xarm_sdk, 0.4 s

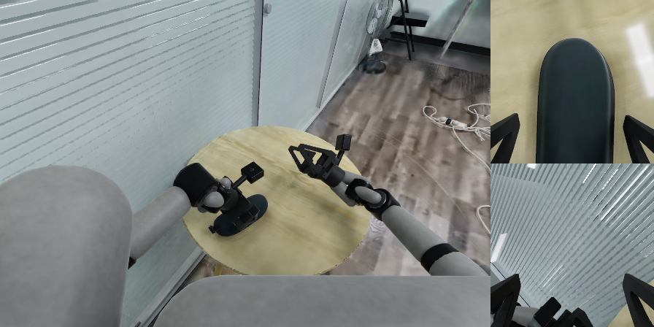R 531 -76 180, 37 81 46, 71 8 -70, 90. L 434 66 53, 30 -40 -87, -79 -62 1, 89. Base. Camera 62 59 610, 70 0 -72, 0 -100 0
right.set_servo_cartesian([530.9, -76.4, 179.7, -56.8, -32.9, -44.3])
right.set_gripper_position(846)
left.set_servo_cartesian([433.9, 66.4, 52.9, 179.6, -29.9, -51.7])
left.set_gripper_position(836)
base.move(0.0, 0.0, 0.0)

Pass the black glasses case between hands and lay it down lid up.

right.set_servo_cartesian([531.1, -76.3, 179.8, -56.7, -33.0, -44.3])
right.set_gripper_position(847)
left.set_servo_cartesian([442.4, 58.2, 30.9, 179.6, -29.9, -51.6])
left.set_gripper_position(847)
